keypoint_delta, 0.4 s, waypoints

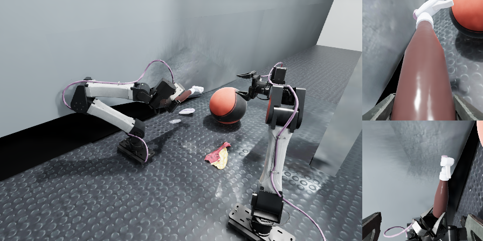R 281 387 939, -80 8 59, 5 100 -6, 78. L -34 464 922, 41 37 83, 69 48 -55, 51. Camera 691, 0 54 84, 100 0 0

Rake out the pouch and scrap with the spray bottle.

R491497504493515495494505484 L508461522549467449622508420
